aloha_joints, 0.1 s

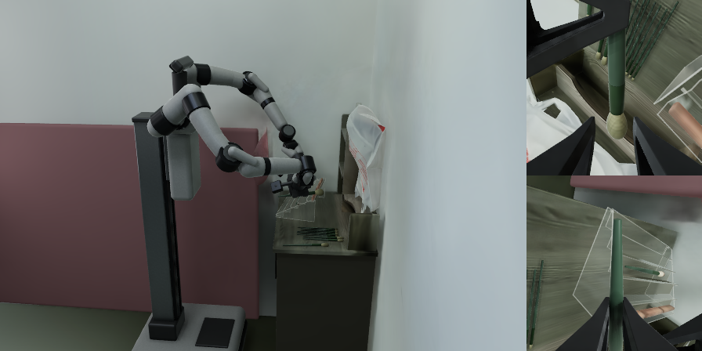R joints -38 22 -37 -74 -93 -78 -2, 434 -14 148, -17 64 -75, -25 70 66, 10. L joints -80 27 -107 -76 -18 -9 -2, 494 35 174, 41 -51 -76, -26 73 -63, 31. Camera 463 -1760 865, -8 94 -34, 100 9 0
[-1.395, 0.477, -1.860, -1.326, -0.322, -0.151, -0.032, 0.34, -0.661, 0.379, -0.651, -1.298, -1.619, -1.357, -0.039, 0.11]

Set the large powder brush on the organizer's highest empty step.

[-1.395, 0.477, -1.859, -1.326, -0.322, -0.151, -0.032, 0.36, -0.665, 0.390, -0.650, -1.303, -1.611, -1.352, -0.044, 0.00]
